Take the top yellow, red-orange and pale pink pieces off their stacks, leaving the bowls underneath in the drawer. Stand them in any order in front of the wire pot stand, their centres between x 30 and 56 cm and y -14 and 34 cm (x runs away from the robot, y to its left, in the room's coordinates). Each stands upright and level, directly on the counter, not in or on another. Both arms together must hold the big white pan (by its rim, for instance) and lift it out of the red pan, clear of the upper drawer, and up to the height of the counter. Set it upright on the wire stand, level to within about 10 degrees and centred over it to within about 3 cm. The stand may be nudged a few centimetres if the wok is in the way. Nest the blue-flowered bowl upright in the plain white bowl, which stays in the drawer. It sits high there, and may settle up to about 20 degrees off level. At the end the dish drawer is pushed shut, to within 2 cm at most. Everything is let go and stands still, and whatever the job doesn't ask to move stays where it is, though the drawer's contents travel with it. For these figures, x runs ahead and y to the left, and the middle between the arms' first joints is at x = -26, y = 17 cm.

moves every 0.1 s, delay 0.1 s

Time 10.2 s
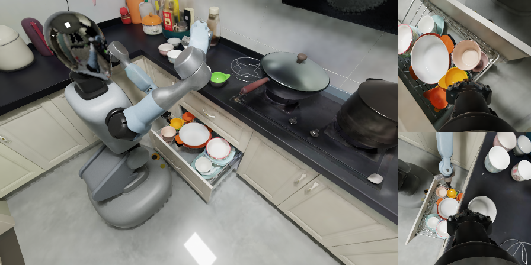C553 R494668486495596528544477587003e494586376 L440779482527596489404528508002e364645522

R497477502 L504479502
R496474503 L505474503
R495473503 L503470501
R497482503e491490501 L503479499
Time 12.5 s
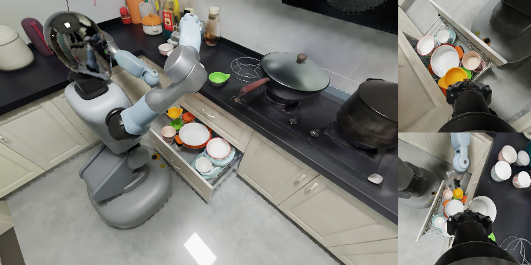C553 R482657470494595529542476588003e490578359 L439747482529594481404529499002e347630522

R497511469499496500498 L499468499496497500499
R497512464499497500498 L501461501497497499499
R496509475 L502473500
R497510476500497500498 L502473500499498499499e485498497
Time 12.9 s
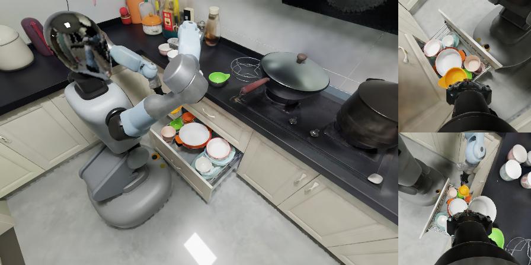C553 R481661459493596528538477589003e490580349 L439734482530593478404529494002e340627521

R499513471500496500498 L499468499498497500499e483498496
R499516466500496500498e500509468 L502461501498497498499
R498512475499497500498e498504478 L502473501
R499514477499497500498 L502473501499498499499
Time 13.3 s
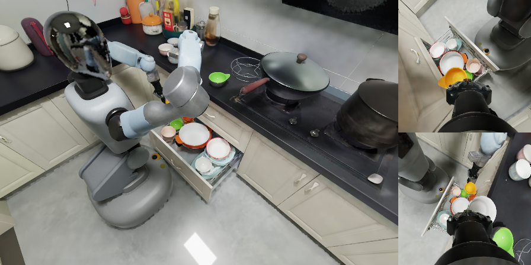C553 R480666448491596528534476591003e491583338 L439722482531592476405529490002e335625520

R502518474500496500498 L500468500
R502523469500495501498 L503461502500497499499
R500516478499496500498 L503473502
R501518481499496500498 L502473501
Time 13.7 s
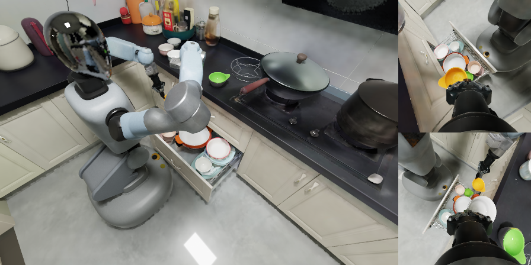C553 R481672439490596528528476593003e492589329 L439710482531592476405529487002e332622519

R505523479500495500498 L501468501500498500499
R506529475499495501498 L504461502500497499499
R502520483499496501498 L503473502
R503521485499496501498 L503473503501498499499
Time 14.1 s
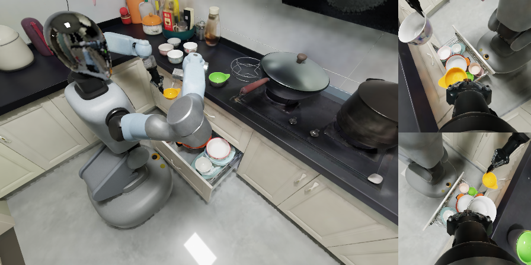C553 R484681431488596527522476595003e493596323 L439698481531592476405529485002e330619517

R507526483500495500498 L501468503500497499499
R507532480499495501498 L504461504501497498499
R503522486499496501499 L503472504
R504522486500496501498 L504472502500498499499
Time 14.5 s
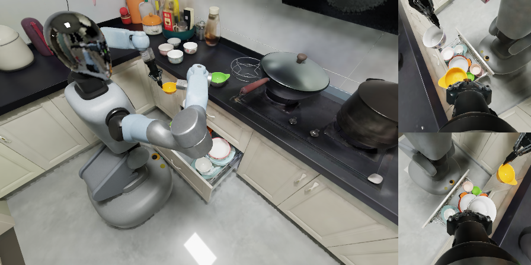C553 R486690425486596526515477596003e494602318 L439686482533592477406529482002e329615516

R507526484500495500498 L502468502500497500499
R507532480499495501498e501518487 L504461504501497499499
R504521487499496501498 L504472502
R504522486499496501498 L505472504500498499499
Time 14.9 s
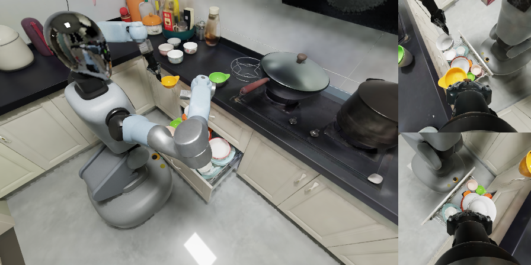C553 R489700419484596525509476597003e494609313 L439674482534592478407529480002e329611515

R508526484500495500498 L505468505500497500499
R507532480500495501498 L508461507501496499499e504476492
R504521487500496501498 L506473505501497499499e502478491
R504521487499496501498 L511479514501495499499
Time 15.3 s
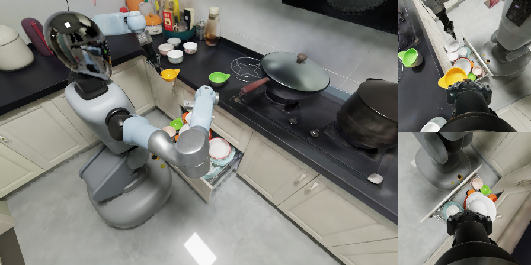C553 R492710413483596524501476597003e494615309 L441661483534592479407530476002e331605513

R508526484500495500499 L517480520500493500499
R508533480499495501498 L522476524500491500499
R504521487499497501498 L515483516500494499499e509481493
R505520487500497501498e499514494 L517491518500494499499e509482493
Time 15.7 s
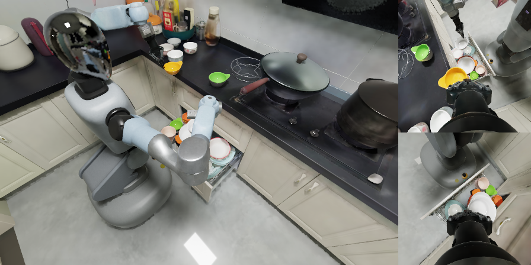C553 R496720407481596522495477597003e493620306 L448654489536591482410530469002e335600512

R508526484500495501499 L521497526501492499499
R508532480499495501498 L526498530501491499499
R505521487499497500499 L518500522500494500499
R504521487500497501498 L519501522500494500499e516489496
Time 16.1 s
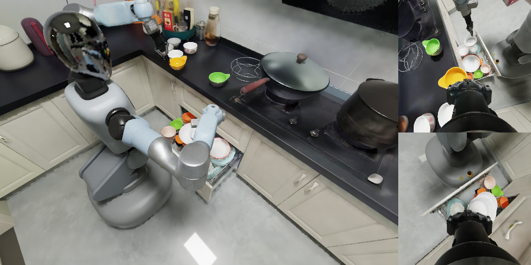C553 R499729401480596521488477597003e493624305 L456653497539591486413531461002e341595510

R507526485500495501498 L523501526500492499499e518487495
R508532479499495501499 L526500531501491499499
R506522485499497500499e499509497 L518500523501493499499
R505522486499497501498 L519501522500493500499
